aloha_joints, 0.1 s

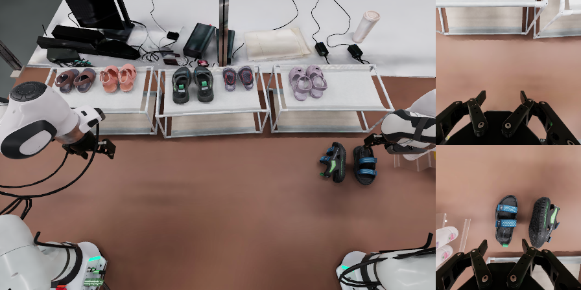R joints 0 1 -14 -142 2 144 162, 467 -636 126, 0 1 -100, -6 100 1, 86. L joints -49 -40 32 -155 22 117 -35, 335 438 253, 0 0 -100, 4 -100 0, 83. Camera 6 6 1012, 46 2 -89, 3 -100 0
[-0.862, -0.707, 0.557, -2.704, 0.376, 2.036, -0.615, 0.97, -0.006, 0.019, -0.237, -2.478, 0.031, 2.510, 2.836, 1.00]

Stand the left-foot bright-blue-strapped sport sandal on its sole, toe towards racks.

[-0.862, -0.707, 0.557, -2.704, 0.376, 2.036, -0.615, 0.98, -0.008, 0.118, -0.235, -2.494, 0.072, 2.615, 2.816, 1.00]
